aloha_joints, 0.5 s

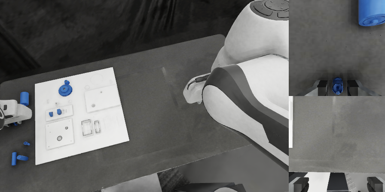R joints 1 -37 -1 -158 -1 119 46, 325 -249 316, -4 -1 -100, -1 -100 1, 77. L joints 22 43 0 -110 -1 152 71, 566 481 19, -1 -1 -100, -4 -100 1, 24. Camera 167 8 790, 41 -12 -90, -30 -95 -1
[0.380, 0.742, 0.007, -1.917, -0.026, 2.651, 1.240, 0.31, 0.012, -0.652, -0.009, -2.763, -0.014, 2.074, 0.803, 0.99]

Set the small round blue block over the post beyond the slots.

[0.381, 0.745, 0.006, -1.917, -0.026, 2.662, 1.240, 0.17, 0.012, -0.652, -0.009, -2.763, -0.014, 2.074, 0.803, 1.00]
